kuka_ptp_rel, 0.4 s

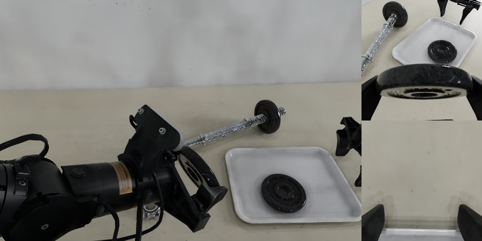R joints -16 117 -71 3 46 72, 357 -405 25, 1 0 -100, -100 -1 -1, 80. L joints -55 87 -36 -2 -17 1, 240 -32 174, 50 -70 -51, -81 -59 2, 94. Camera 7 -10 487, 75 0 -66, -2 -100 -2

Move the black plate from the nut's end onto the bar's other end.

R: PTP_REL {A1 3.63, A2 0.21, A3 -0.71, A4 0.37, A5 0.85, A6 0.88}
R: GRIP(79.6)
L: GRIP(75.0)
